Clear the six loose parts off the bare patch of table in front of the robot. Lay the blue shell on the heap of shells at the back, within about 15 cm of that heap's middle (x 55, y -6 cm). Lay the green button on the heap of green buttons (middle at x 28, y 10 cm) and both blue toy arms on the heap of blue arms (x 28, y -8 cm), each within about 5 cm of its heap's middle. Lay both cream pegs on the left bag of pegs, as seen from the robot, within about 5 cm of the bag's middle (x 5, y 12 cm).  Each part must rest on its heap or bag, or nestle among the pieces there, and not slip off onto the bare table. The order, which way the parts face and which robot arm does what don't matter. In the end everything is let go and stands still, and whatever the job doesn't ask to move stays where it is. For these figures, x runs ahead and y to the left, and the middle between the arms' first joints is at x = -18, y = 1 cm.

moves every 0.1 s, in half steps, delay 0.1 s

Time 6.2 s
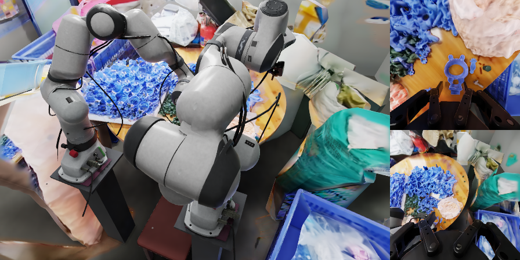C545 R559635452516587547594502465088e490592316 L504731448500600501584500445058e419586458

L518514500
L518514500
L514514498
L510512499
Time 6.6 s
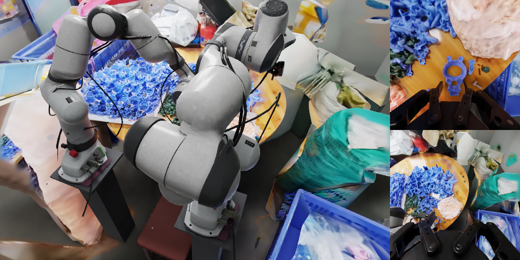C545 R559635452516587547594502465088e490592316 L506732448501600501584500445058e419586459

L504508500
hold
hold
L498496502
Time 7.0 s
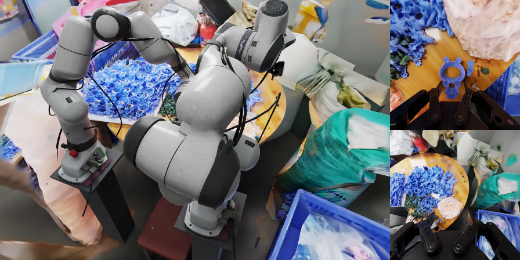C545 R559635452516587547594502465088e490592316 L507734448501600500584499446058e421588460

L496494502
L496496500
L496496500
L496496500
L494496503
L494496503
L494496503
L494496503500500502460
L496494502500500502460
L496496500500500502460
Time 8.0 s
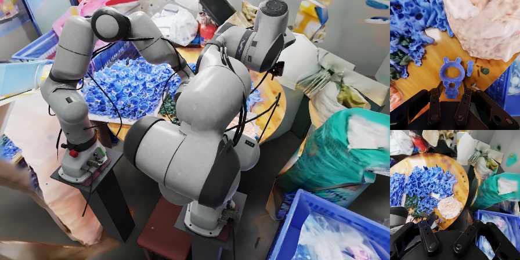C545 R559635452516587547594502465088e490592316 L507733448500600500584500445050e421588460

L498496500500500500460
L500476498498500500460
L500456496498500500460
L501414508498500500460
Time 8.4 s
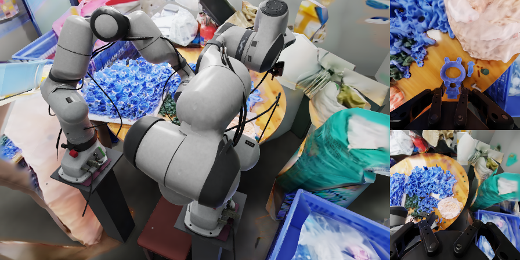C545 R559635452516587547594502465088e490592316 L507732449500600501584501446042e420587459

L503380522
L508362566
L514360601
L522380632500504498490
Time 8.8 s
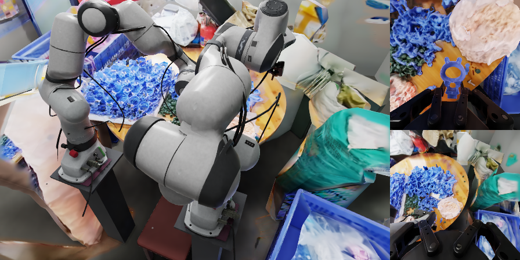C545 R559635452516587547594502465088e490592316 L509716453500600502585501447042e414581456

L527402648500504496490
L534424653500506496490
L538436655499506494490
L542444656501508494490
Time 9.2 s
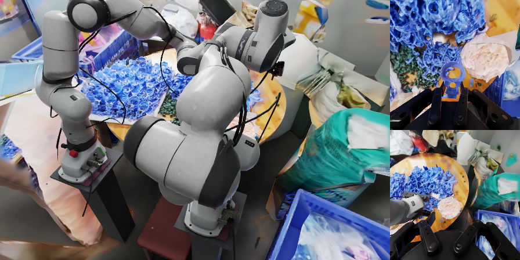C545 R559635452516587547594502465088e490592316 L512699477501600507584502446042e407577456

L547448658501508494490
L551460661501508494490
L554470669501508494490
L557486677501508494490
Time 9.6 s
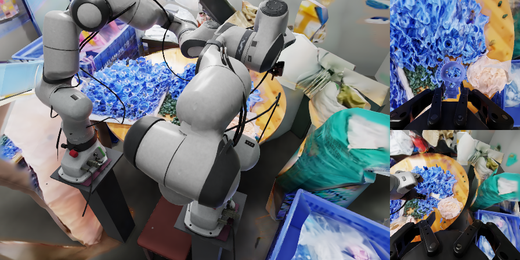C545 R559635452516587547594502465088e490592316 L516688501505599512584502445042e407579460

L558498683501508494490
L558514685502508496490
L558526683502508496490
L555546665500506496490
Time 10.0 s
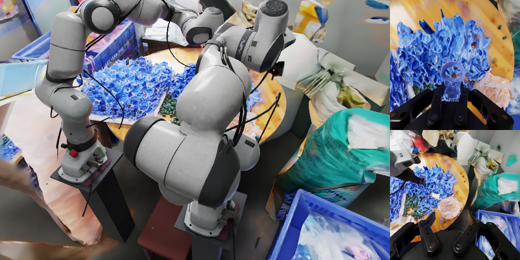C545 R559635452516587547594502465088e490592316 L521683526508598515583502444042e411586468

L554560649498506498490
L545576612496506500490
L540586582
L532580551
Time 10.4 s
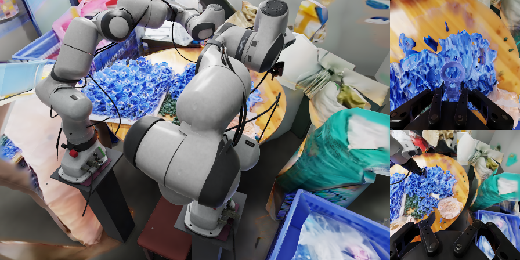C545 R559635452516587547594502465088e490592316 L526688546509598516582501443042e417598477

L522568532
L515552522
L508540519
L506530519
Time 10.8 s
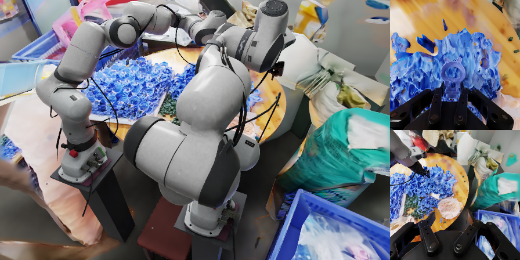C545 R559635452516587547594502465088e490592316 L529695549509599514582501443042e421605480

L504526518
L504524518
L502526518
L502526518
L502526516
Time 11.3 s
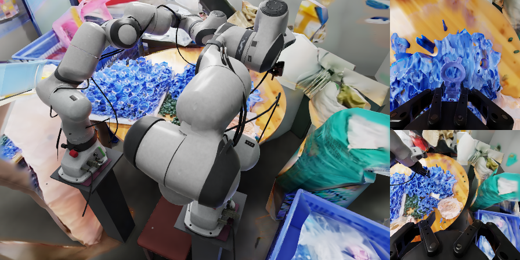C545 R559635452516587547594502465088e490592316 L529695549509599515582501443042e421606480

L502524514
L503518510
L505508505
L504500502
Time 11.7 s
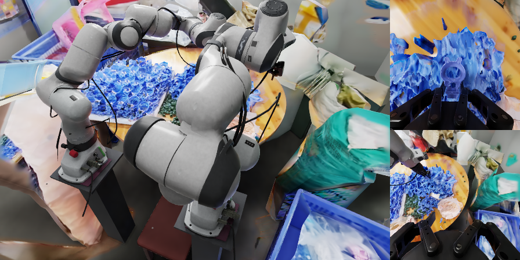C545 R559635452516587547594502465088e490592316 L529698551509599514581501442042e422608481

hold
hold
hold
hold
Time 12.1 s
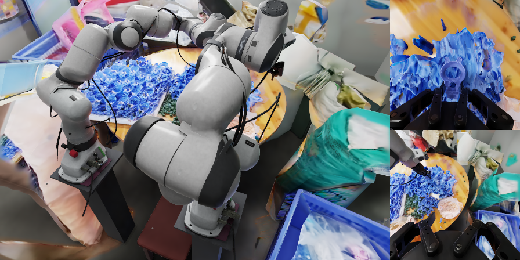C545 R559635452516587547594502465088e490592316 L530699551509599514581501441042e422609481

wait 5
L498498500502498500519
L498498500502498500519
L498476498500498500519
L498454496500498500512
